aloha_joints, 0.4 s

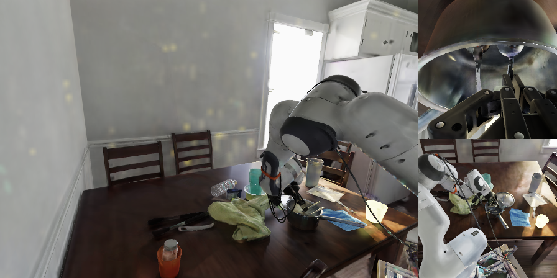R joints 16 52 -51 -118 7 140 108, 407 373 62, 39 -47 -79, 77 63 0, 8. Camera -560 196 592, 76 60 -23, 62 -78 2
[0.282, 0.912, -0.892, -2.055, 0.126, 2.437, 1.894, 0.09]

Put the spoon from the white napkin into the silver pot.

[0.285, 0.901, -0.893, -2.063, 0.115, 2.436, 1.895, 0.00]
